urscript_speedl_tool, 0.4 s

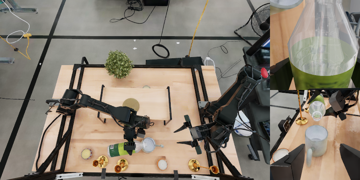R 210 730 75, -89 43 -17, -20 -3 98, 45. L -26 811 23, 5 65 -76, -1 -76 -65, 62. Camera 928, 0 91 42, 100 0 0

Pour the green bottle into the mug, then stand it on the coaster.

speedl(in_tool([0.000, 0.000, 0.000, 0.00, 0.00, 0.00]), a=5) # right
rq_move(107) # right
speedl(in_tool([0.011, -0.011, 0.004, 0.29, 0.48, 0.45]), a=5) # left
rq_move(187) # left
